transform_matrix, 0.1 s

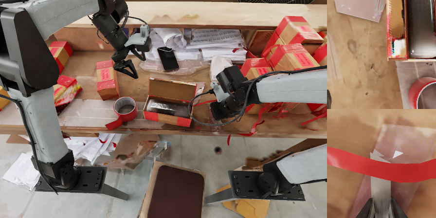R 256 -199 14, 28 10 -96, 30 -95 -1, 16. L 361 110 172, -10 -49 -87, -98 17 1, 97. Camera -82 1 553, 56 3 -83, 3 -100 -1
right matrix: 0.911 0.305 0.278 0.256 0.288 -0.952 0.101 -0.199 0.295 -0.012 -0.955 0.014; gripper: 0.016
left matrix: -0.146 -0.985 -0.097 0.361 -0.856 0.175 -0.487 0.110 0.497 0.012 -0.868 0.172; gripper: 0.097

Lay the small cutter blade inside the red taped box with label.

right matrix: 0.909 0.321 0.266 0.240 0.305 -0.947 0.101 -0.200 0.285 -0.011 -0.959 0.061; gripper: 0.000
left matrix: -0.146 -0.985 -0.097 0.361 -0.857 0.174 -0.485 0.110 0.495 0.012 -0.869 0.172; gripper: 0.098
